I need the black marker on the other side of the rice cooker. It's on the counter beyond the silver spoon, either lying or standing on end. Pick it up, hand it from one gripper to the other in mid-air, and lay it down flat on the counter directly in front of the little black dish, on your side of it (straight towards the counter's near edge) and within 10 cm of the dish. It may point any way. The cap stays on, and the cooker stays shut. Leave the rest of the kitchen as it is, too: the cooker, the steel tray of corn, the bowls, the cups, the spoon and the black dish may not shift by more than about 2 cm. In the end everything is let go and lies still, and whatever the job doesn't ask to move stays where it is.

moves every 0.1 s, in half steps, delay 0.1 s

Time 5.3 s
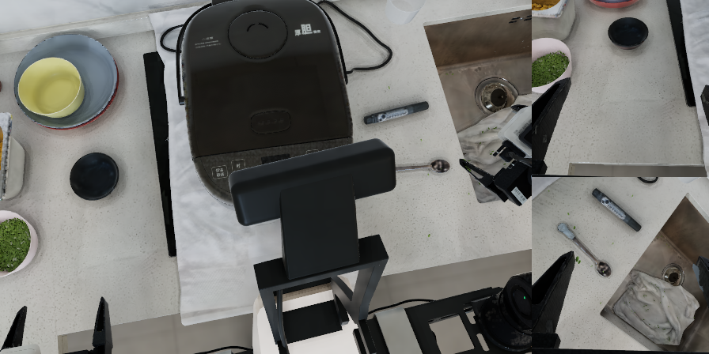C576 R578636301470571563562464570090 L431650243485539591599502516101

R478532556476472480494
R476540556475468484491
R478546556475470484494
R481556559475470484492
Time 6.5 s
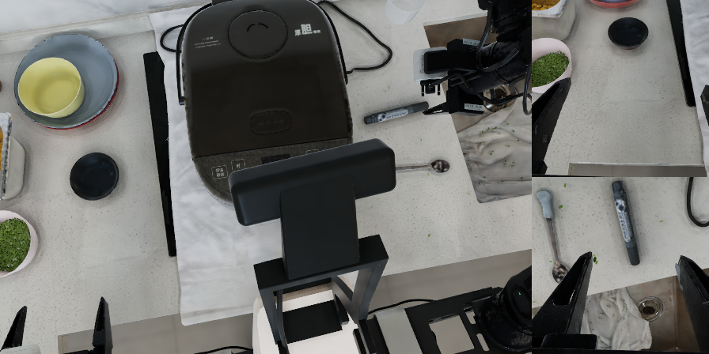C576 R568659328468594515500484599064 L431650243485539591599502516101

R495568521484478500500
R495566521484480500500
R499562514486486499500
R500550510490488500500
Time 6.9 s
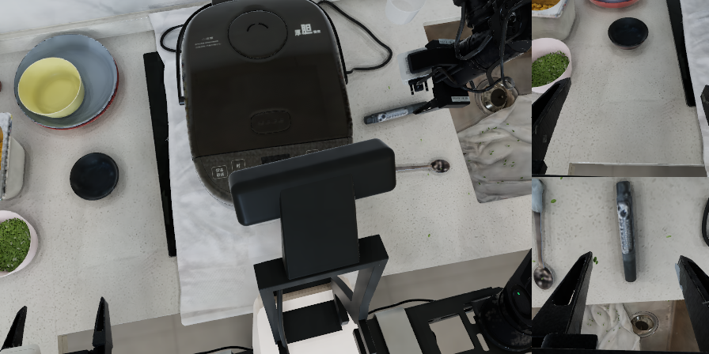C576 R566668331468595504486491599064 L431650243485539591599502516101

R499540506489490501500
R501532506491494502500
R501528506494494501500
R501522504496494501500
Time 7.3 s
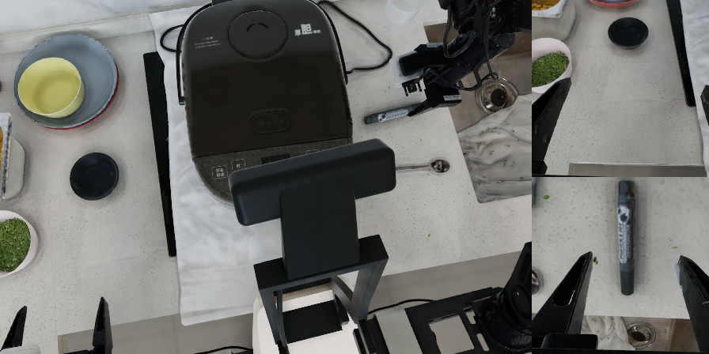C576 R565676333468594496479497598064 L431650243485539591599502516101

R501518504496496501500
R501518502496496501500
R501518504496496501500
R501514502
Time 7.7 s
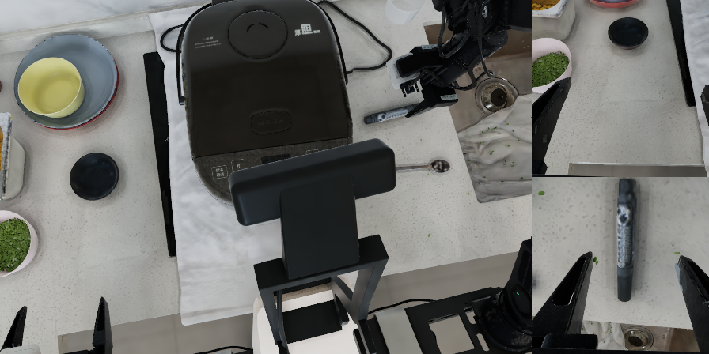C576 R565679334468594492475499597064 L431650243485539591599502516101

R501508502
hold
hold
hold
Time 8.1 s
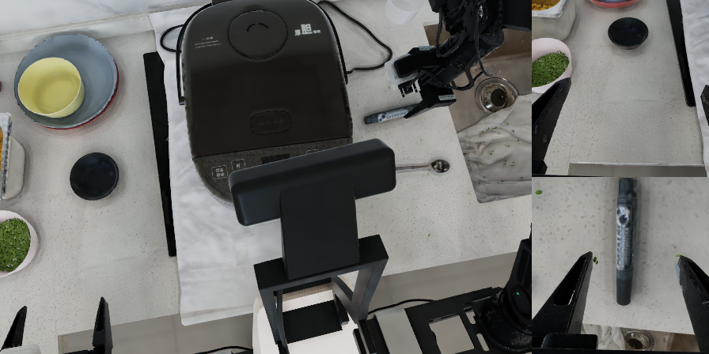C576 R565681334468594491474500597064 L431650243485539591599502516101

hold
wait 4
R493522494500500500491
R490540489500500500491
R488548483498500500495
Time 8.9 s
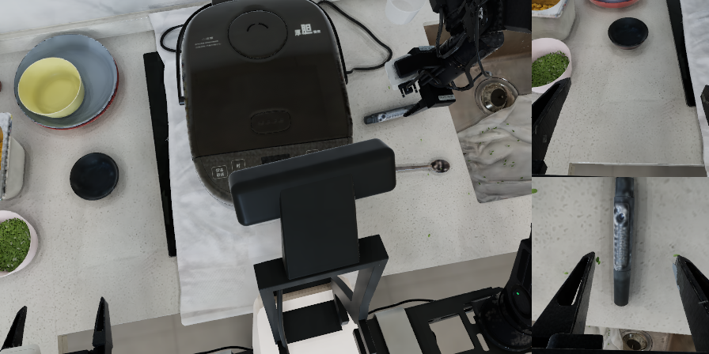C576 R565682334467594492474499597060 L431650243485539591599502516101

R489534485
R488526489498498500490
R489524493500500500490
R489524493500500500494
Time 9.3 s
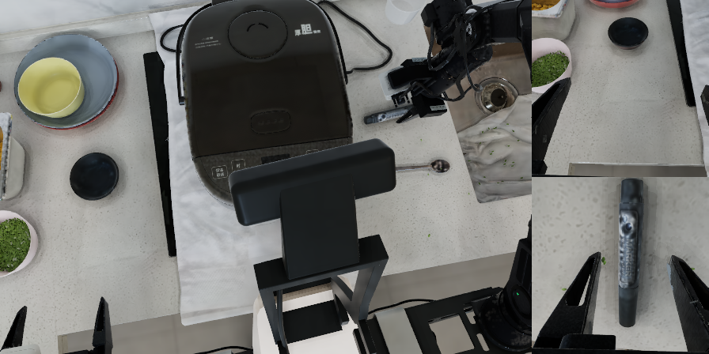C576 R564689333467594492475499597049 L431650243485539591599502516101

R490522491
R491518494
R491516494
R491516494
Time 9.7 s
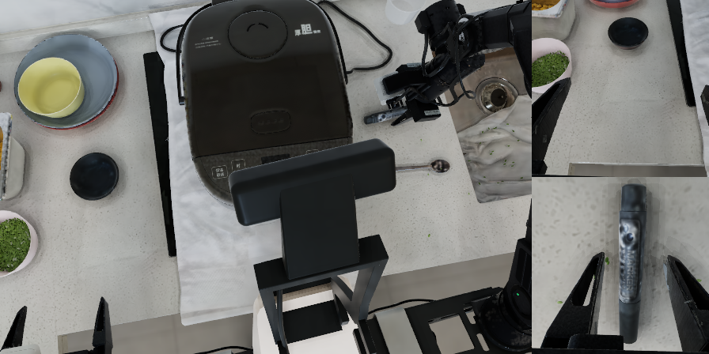C576 R563692332467594492476499597046 L431650243485539591599502516101

R491516494
R493510494499500498464
R495506495499500498464
R495502497500498500477
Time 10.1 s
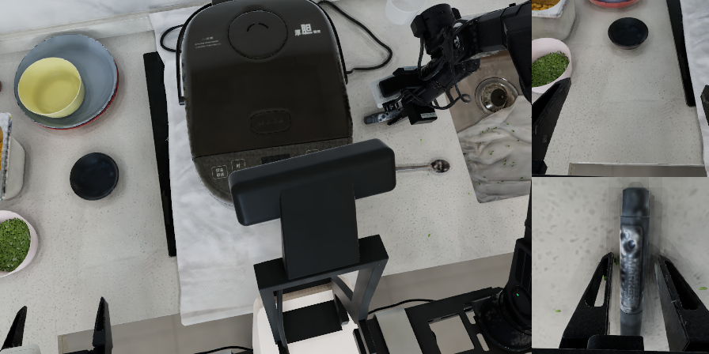C576 R562694332467594492476500597032 L431650243485539591599502516101

R497502497500498500490
R497502497500498500491
R497502497500500500491
R497502497
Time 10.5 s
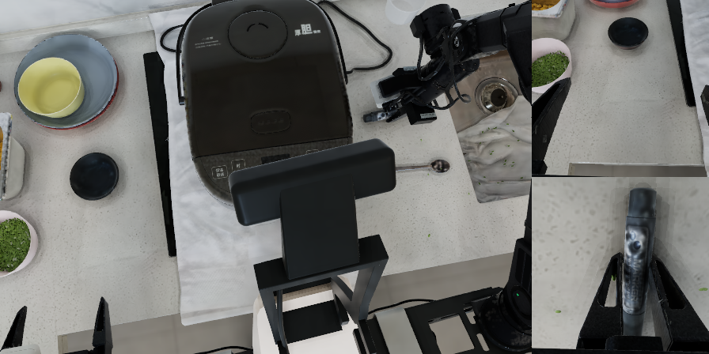C576 R562694332467594492476500597019 L431650243485539591599502516101

R497502497
hold
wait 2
R497462497497502503490 L510478517502508492500
R497422497496506507490 L521458532506516485500
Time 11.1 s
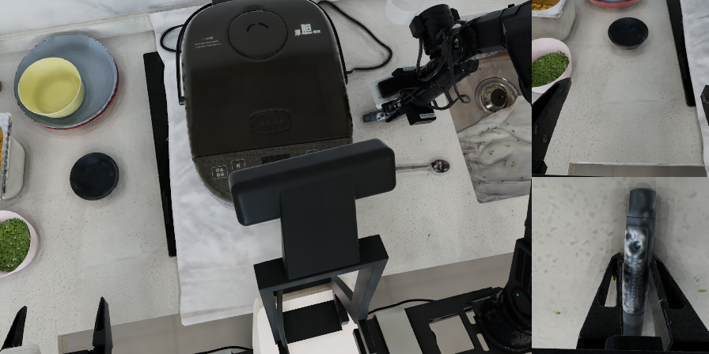C576 R562694332467594492476499597019 L431650243485539591599502516101

R495402505497510514490 L524452537506518485500
R496396516502514519490 L521462532503516488500
R499406512500516518490 L519466531503514488500
R505436512501512511490 L513478522502510492500
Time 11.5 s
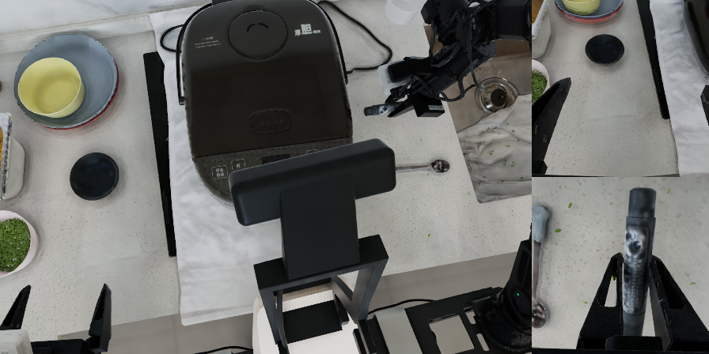C576 R559680329458590487481505598019 L435642250498537593600492505101

R500436508501512513490 L513478522502510492500
R497424505496514517490 L518472527503512488500
R497412505495516521490 L523466532503516486500
R494410507497518522490 L522468534503516488493
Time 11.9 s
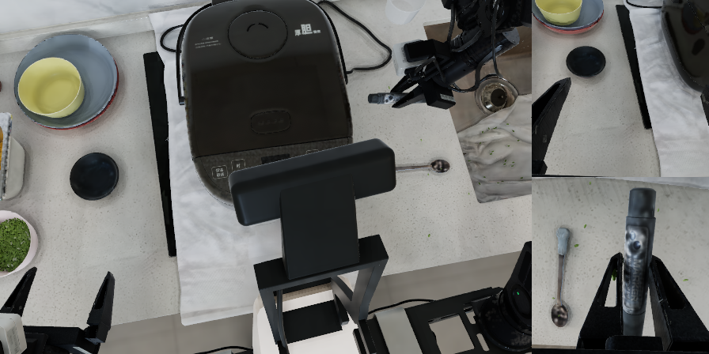C576 R558668329447584487488508599019 L438637255508535593599485497101

R493412502497520522490 L528468538503516486493
R493420502498518518490 L524472535501514488495
R490420500497516520490 L524474535501514488493
R484416498497518522490 L530470538501516486494
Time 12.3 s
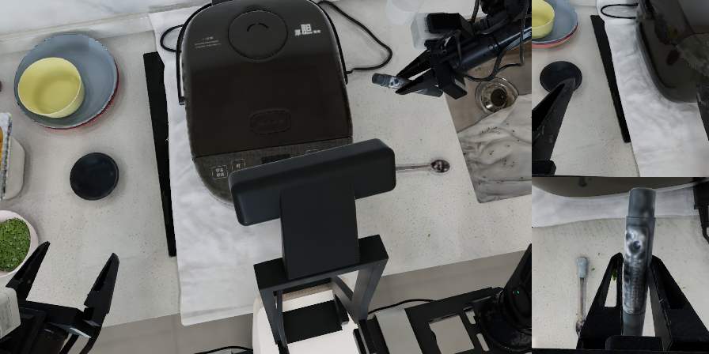C576 R555654328434575489498513599019 L443631261520533592596477487093

R488426497498516518490 L526476535501514488500
R484426496499516520490 L530476536501516488493
R477422492496518524490 L534476539501516488493
R481432493497514520490 L531480534500514490500
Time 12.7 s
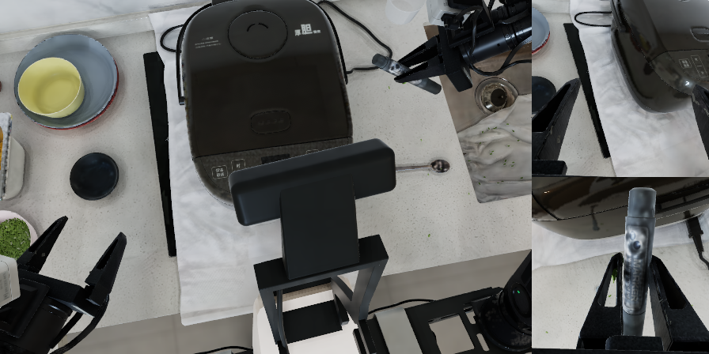C576 R551641327423564493508520598019 L448627268532530590592469477085

R476432490500514518490 L535482533501516488493
R466430486497518522490 L538480536501516486493
R467434482499512520490 L533484533501514488500
R462434478501512521490 L537486532500516490493
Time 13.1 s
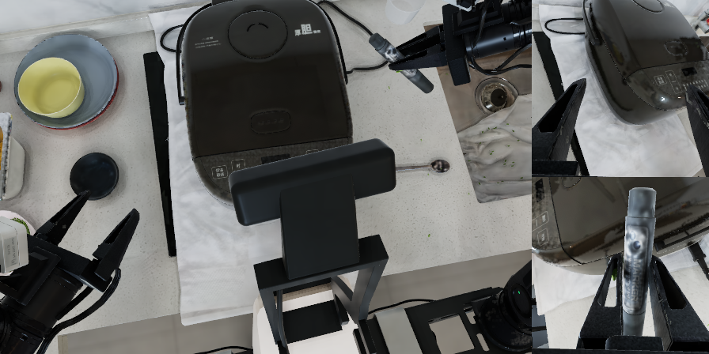C576 R545631326415553499517528594019 L455623275543526586587462468076

R454434478498516524490 L543486535499516487494
R459440475503510521490 L539486532499514487500
R456444471503510521490 L542488529499516489494
R447448473499514522490 L546488530501516488494
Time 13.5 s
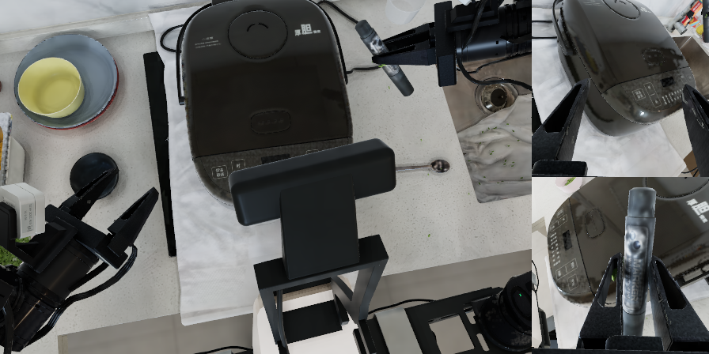C576 R537622323409540507522536591019 L462620281553522582580455460069

R448454469501510521490 L544490529500514490500
R446458468501510523490 L545496526499516489494
R440464469496514524490 L550494525499518487494
R438470466497512522490 L548496524499516489500
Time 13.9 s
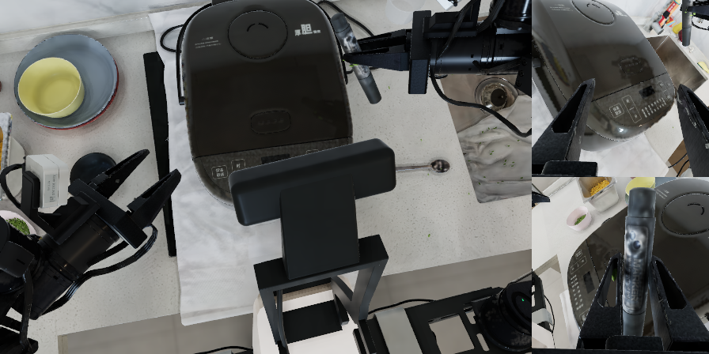C576 R526615319405528516527544586019 L471618286563518575572449452061

R437476464497510522490 L550498523499514489500
R432482465497510522490 L551496519499514489500
R434490467495508519490 L550500516499516489500
R452498476495504513490 L534500512499512494500
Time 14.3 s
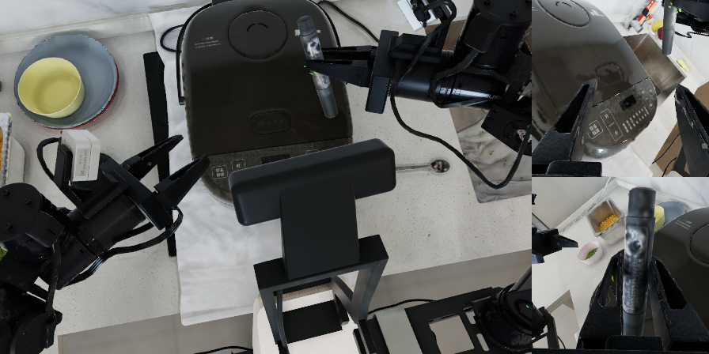C576 R514611314404514525529550582019 L480618290571514569563444446060

R460506480496504509490 L529500509499508496500
R464504487498506510490 L527498507499508494500
R465504485498504508490 L527498507499508494500
R470506488497502505490 L523502506499506496500
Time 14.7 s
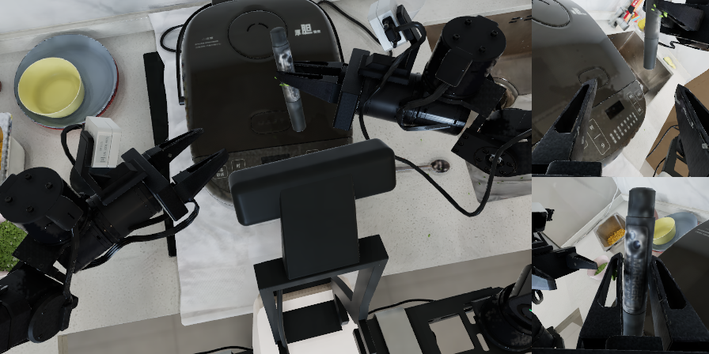C576 R506611311405508529528554579019 L486618292576511564557441443060

R476504490497502505490 L520500503499506496500
R481502495499504506490 L516498502
R484502496 L514500503
R484502496499502504490 L512498503500504498500
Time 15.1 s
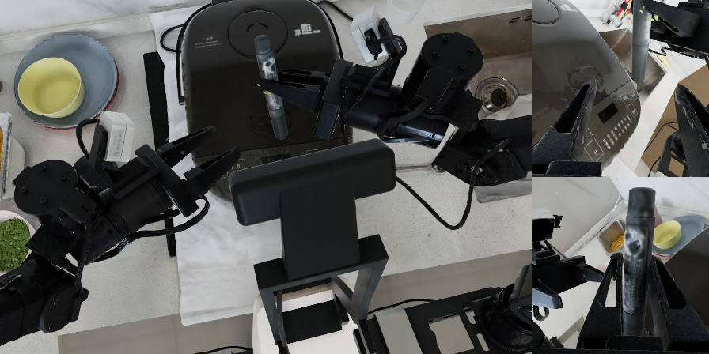C576 R501612309405505530528556578019 L489618293578510562554440441060

R486500497 L512500503
R487500495499502504490 L512500503500504498500
R492500498 L508498502
R496498501 L504498501
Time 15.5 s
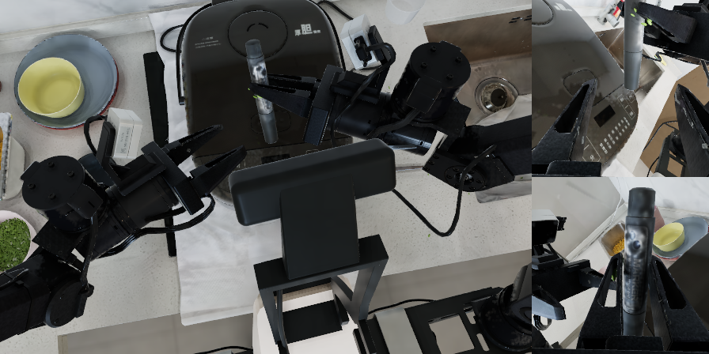C576 R499613308405504532528557577019 L491618293579510561553440441060

R499498504
R501496504
R501494502
R503494505
R501494502
R501496502
R501496502
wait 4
L519504513500500498493
L533506525500498498493
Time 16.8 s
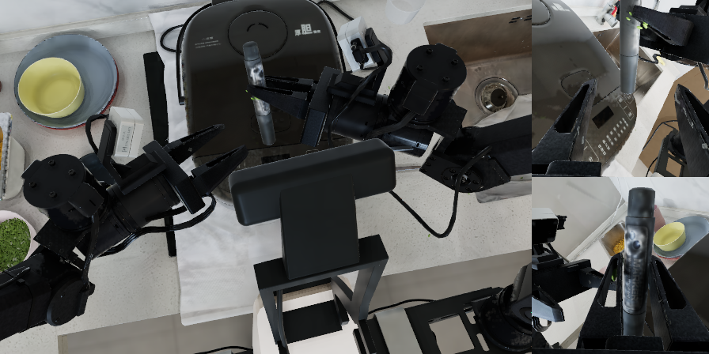C576 R498613307405504531528558577019 L492618293580509560552439440058

L536510527
L523504516
L517500514500500500492
L517500516500500500492
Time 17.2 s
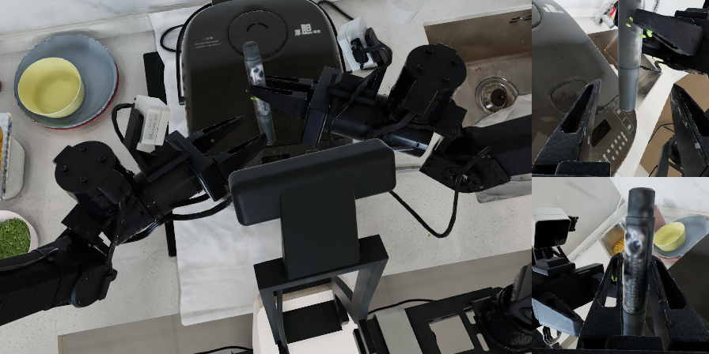C576 R498613307405504531528558577019 L497619297580508560551439440051

L517502516
L514506512
L512504509
L510502509
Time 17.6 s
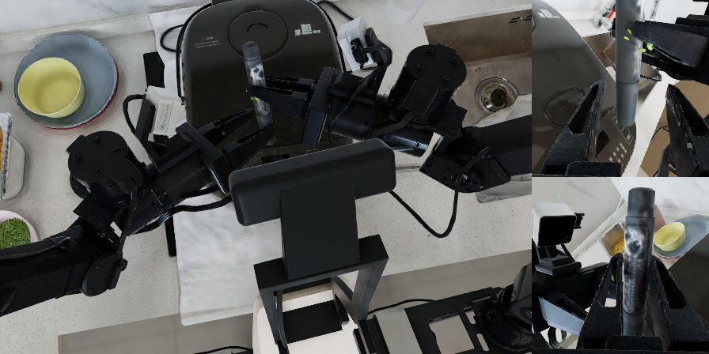C576 R498613307405504531528558577019 L500619300580508559551439440045

L512502511
L512502511
L506502508500498502465
L501502502500498502465
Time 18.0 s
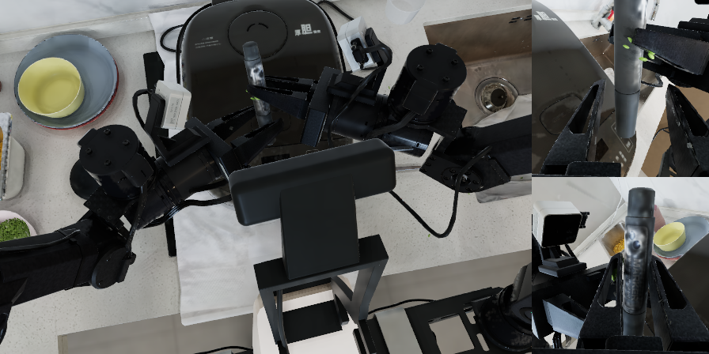C576 R498613307405504531528558577019 L503619301580508560551439440039

L498500501500498500478
L500498498502502499491
L500498498502502500492
L500498498502500500492
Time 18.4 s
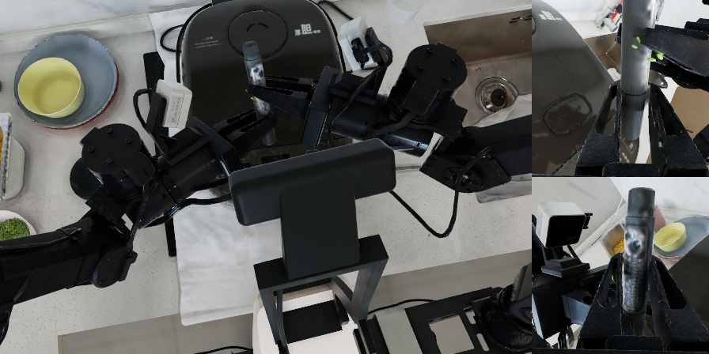C576 R498613307405503531527558577019 L502620302579509561552439441019

hold
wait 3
R500500500500500500537
R500500500498500500537
R500500500500500500526
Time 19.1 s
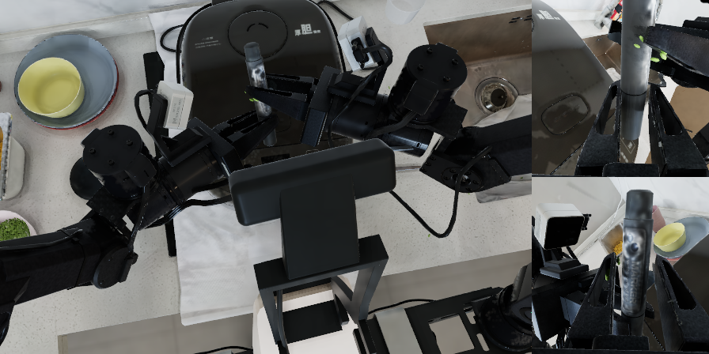C576 R498613307405503532528558577039 L503620302579509560552439441019

R500500500500500500507 L497500503
L497500503
L497500503
hold
R518500494 L471500493
R536500488 L443502482500502502490
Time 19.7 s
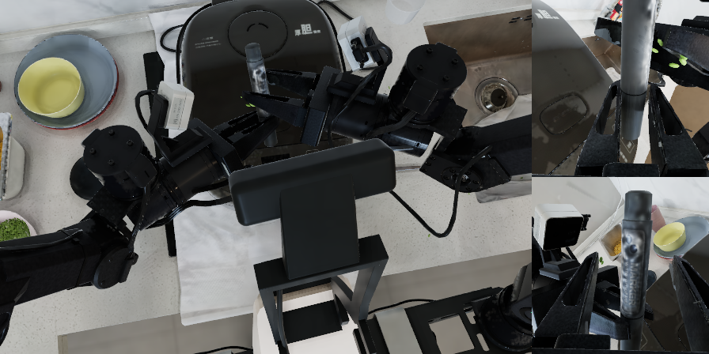C576 R498613308405504532528558577055 L503620301579509560552439440019

R541496485 L434500482
R546490491 L432502481500502510490
R550490490 L431508479498508518490
R554490489 L423504479499510520490
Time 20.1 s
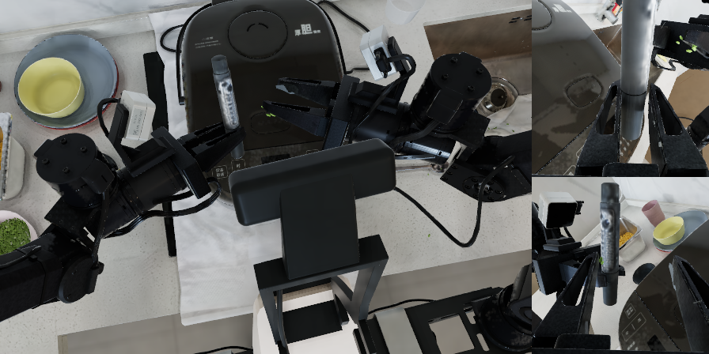C576 R505614305405505531528558576055 L491621297582512557552441438019

R537490493 L449498491501504513490
R538490495 L449500491499504514490
R548494491 L441508481499512520490
R554494491 L432506485499510520490
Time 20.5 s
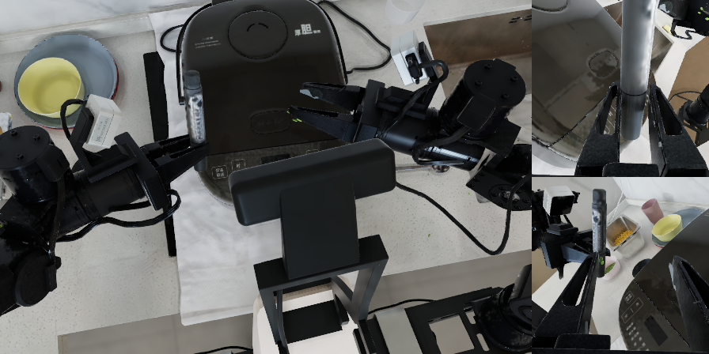C576 R511613303405504531527558577055 L482622293583521551553447434019

R558492492 L429504487499510522490
R562492491 L426510484498512526490
R555494495 L439506489497508520490
R557492495 L439510489497508520490
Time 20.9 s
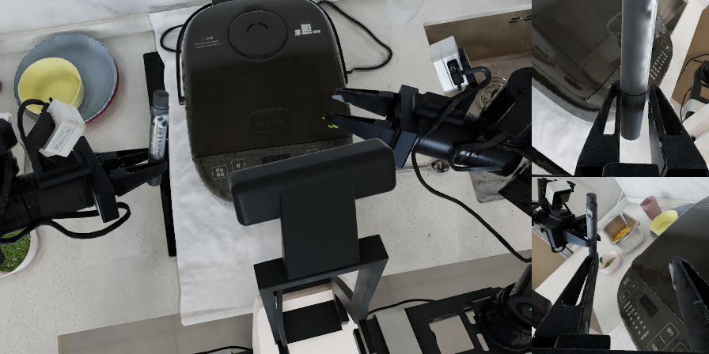C576 R522613301405504530527558577055 L468624289583536542555458427019

R564494493 L434518484496512524490
R555494495 L445514489493506519490
R531494499 L445516491493508519490
R510496500 L436522484498514526490
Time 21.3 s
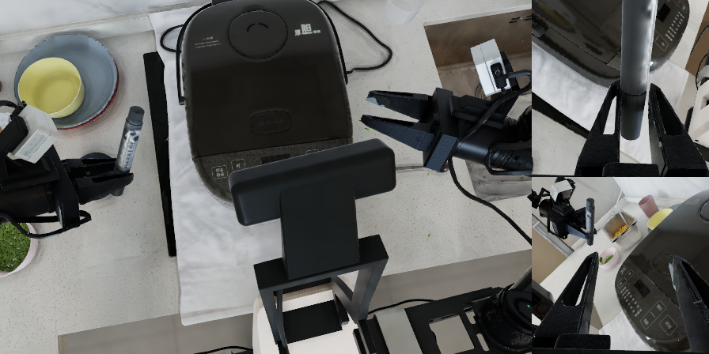C576 R531613300405504531527558577055 L458627286580548536555465424019

L447520491493506519490
L449524490493508519490
L442530484498514526490
L453524489493508519490
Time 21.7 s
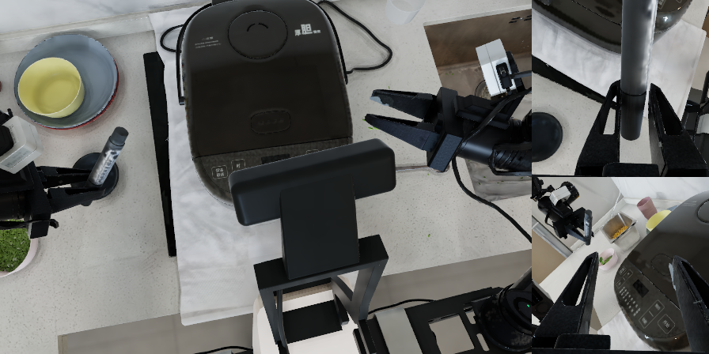C576 R532612300405503532528558577055 L446632282574562527550476417019

L455528489496508517490
L446538485498514524490
L456532487495510519490
L460536488497510520490
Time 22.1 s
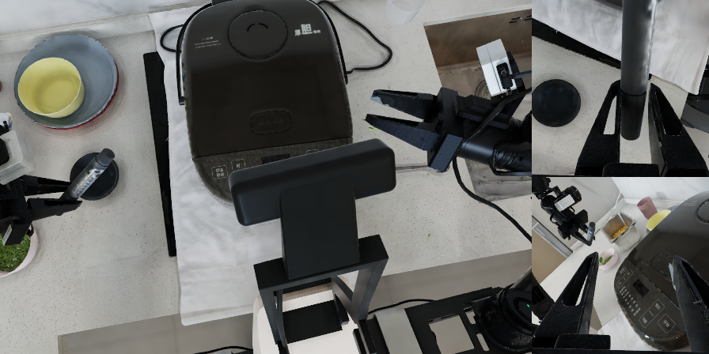C576 R533612300405503531527558577055 L437638279565573520546483413019

L456546485500514525490
L464540487497510520490
L470546488495510519490
L466558489498514524490
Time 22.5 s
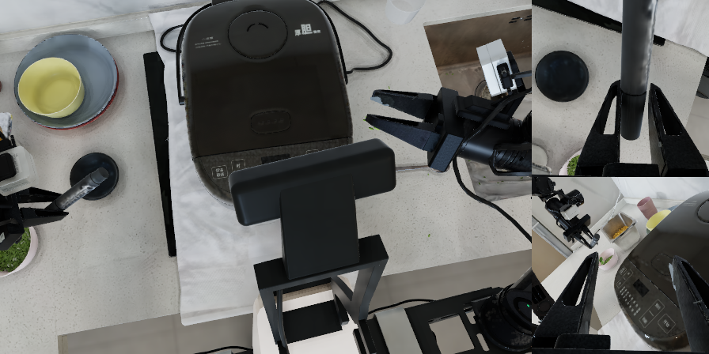C576 R533612300405503531527558577055 L429646277555582514540489409019

L474550489500512518490
L480554489498512518490
L478564488499514522490
L484560490497512520490
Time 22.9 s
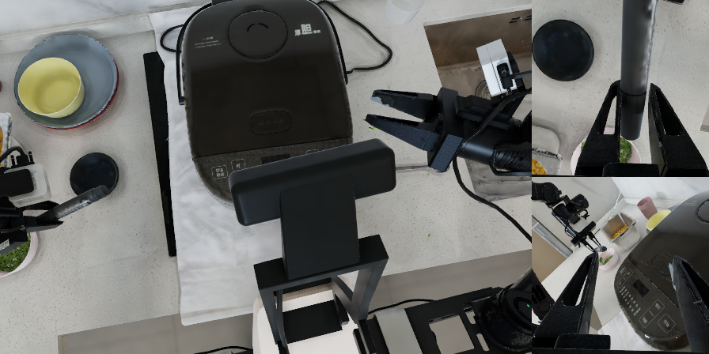C576 R533612300405503531527558577055 L423657276542590510533495406019

L492562492498512518490
L493570494499514520490
L496572491497514520490
L502544490496508509490
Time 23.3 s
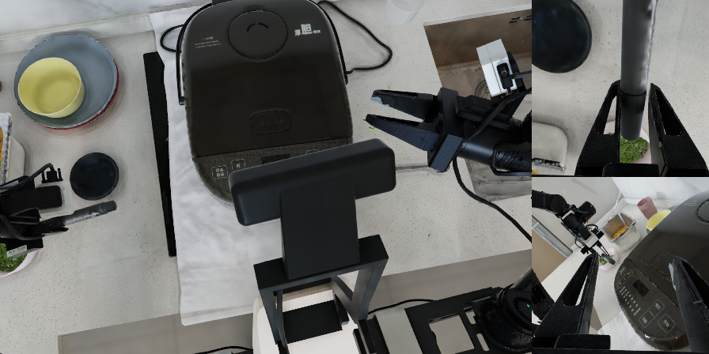C576 R533612300405503531527558577055 L420669275528596507525500403019

L505534495497506505490
L502536499498504508490
L505538497498504508490
L505534495497504505490
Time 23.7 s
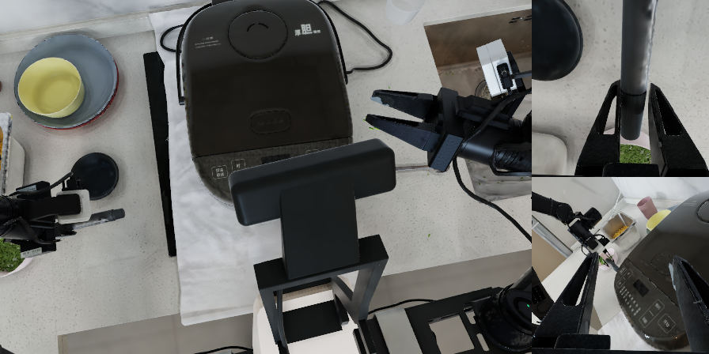C576 R533612300405503531527558577055 L420677275522597505521500402019

L505526497499504504490
L503520497
L503518497497502503490
L500518498
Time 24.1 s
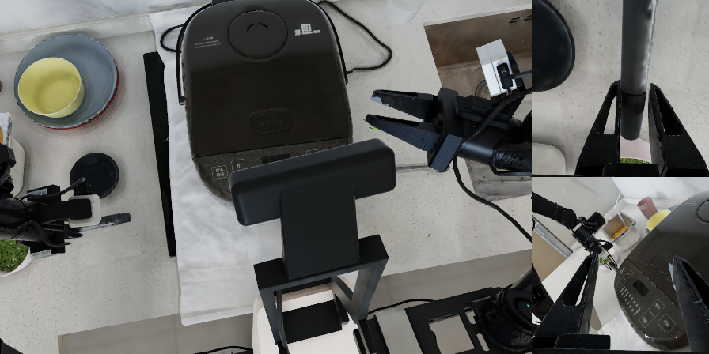C576 R533612300405503531527558577055 L421681274520598505518501402019

L502518499499502504490
L501518496
L503512497
L501506496
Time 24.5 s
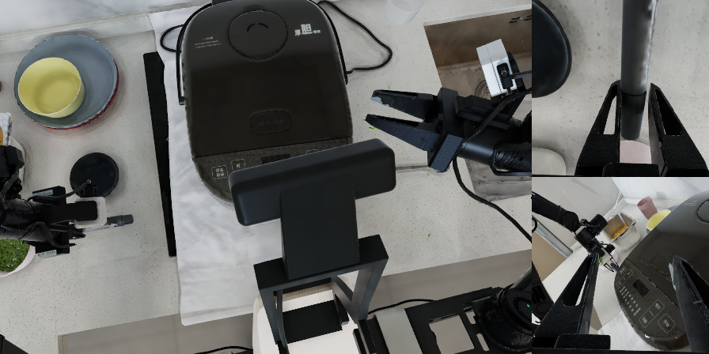C576 R533612300405503531527558577055 L421684274517598505517502401019

hold
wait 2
L502506500
L501512504
L501516506
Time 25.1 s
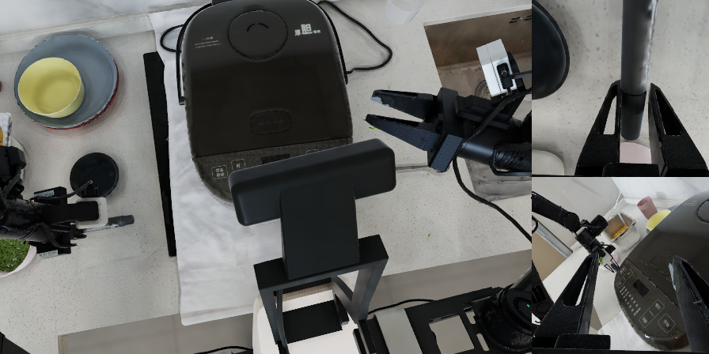C576 R533612300405503531527558577055 L421685274517598504517501402019

L501512504
L501510504
L501512504
L501516506
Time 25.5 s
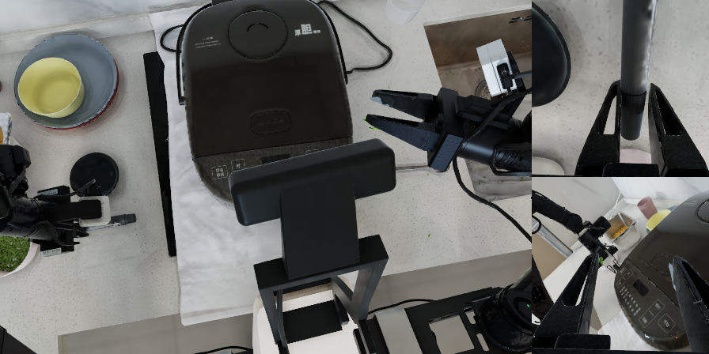C576 R533612300405503531527558577055 L421687275517598504517501402019

L501512502
L500512502
L499514504
L501516504
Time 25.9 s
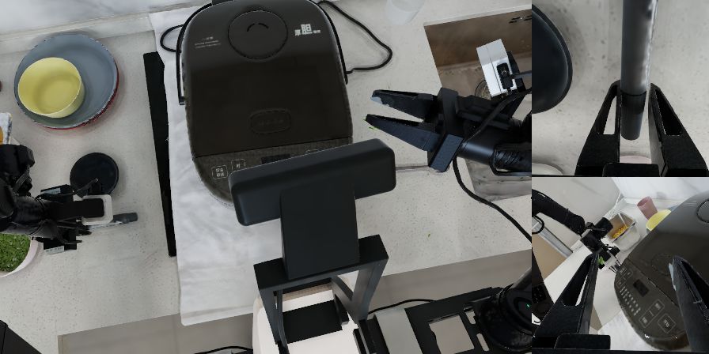C576 R533612300405503531527558577055 L421690276517598504517501402019

L501512502
L502512500
L500514500
L500516500
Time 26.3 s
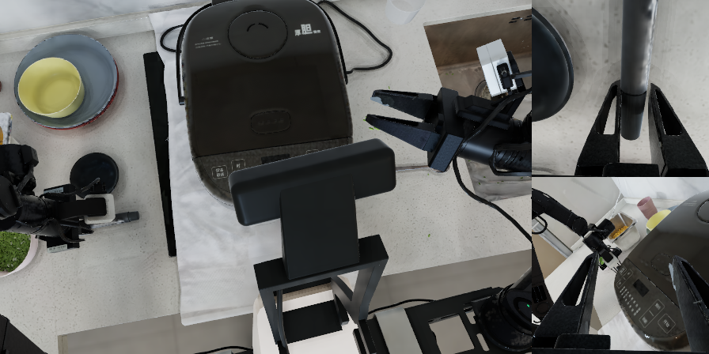C576 R533612300405503531527558577055 L421692277517598504517501402019

L500512500
L500512500
L502514500
L502518499
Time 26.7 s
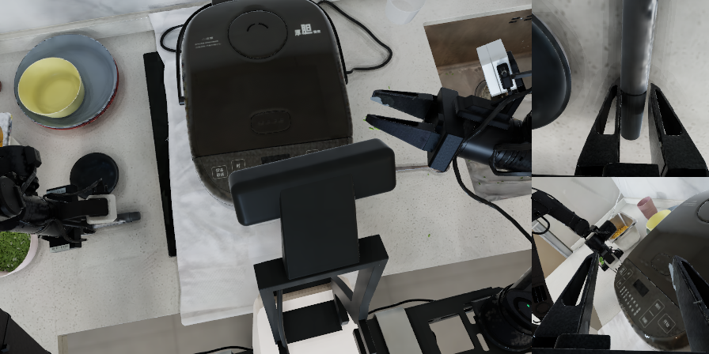C576 R533612300405503531527558577055 L421694278517598504517501402019

L500514498
L500500500
hold
hold
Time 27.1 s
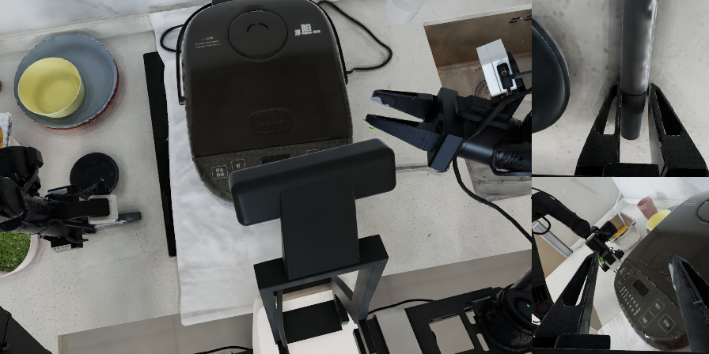C576 R533612300405503531527558577055 L421695278517598504517501402019

hold
hold
L500502500502500500518
L500502500502500500518
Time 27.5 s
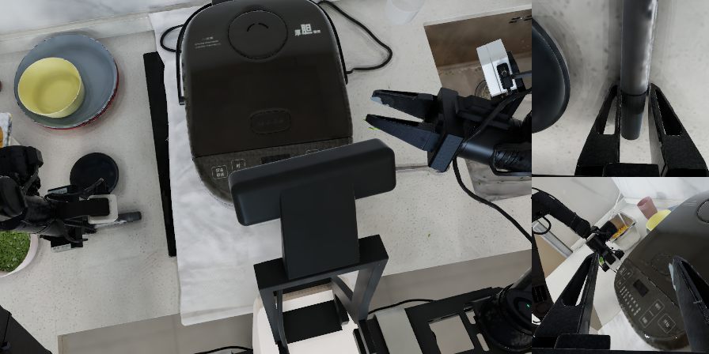C576 R533612300405503531527558577055 L421695278517598504517501402020

L500500498500500500513
hold
hold
hold
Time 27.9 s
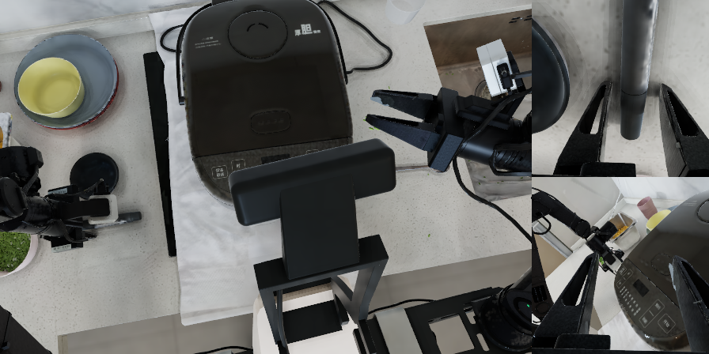C576 R533612300405503531527558577055 L421695278517598504517501402035

hold
L498474500
L496448499
L491420504502500500505
L488406505504500501505
L486402505504498501519
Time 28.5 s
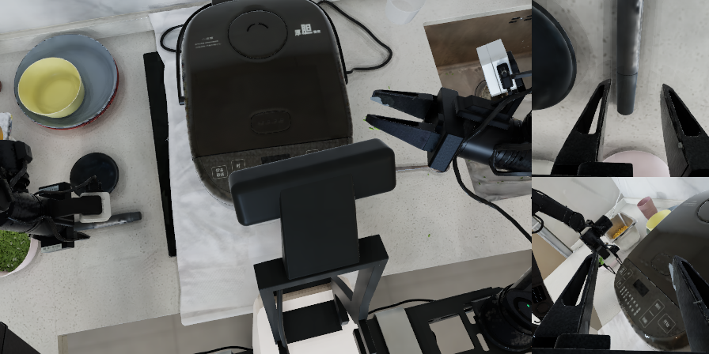C576 R533612300405503531527558577055 L421685277518598503517499401038

L488402505504498501517
L493440504504500501509
L495476505
hold
